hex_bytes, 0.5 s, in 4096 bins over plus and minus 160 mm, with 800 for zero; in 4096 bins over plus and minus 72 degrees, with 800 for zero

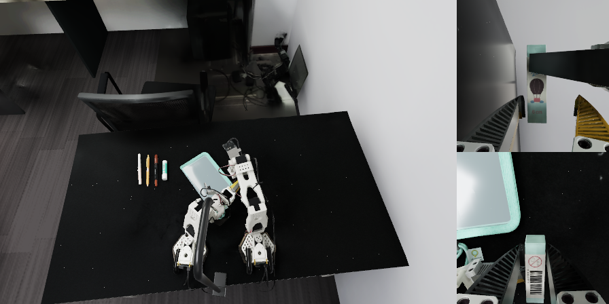R 25 868 409, -4 99 16, 87 -5 50, 14. L 26 870 372, 67 -5 74, 3 -99 -10, 38. Camera 976, -2 87 49, 100 2 0

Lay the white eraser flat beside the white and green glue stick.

8027FC7EC7FE8087FEFFF7F88338278147F97FEFFF
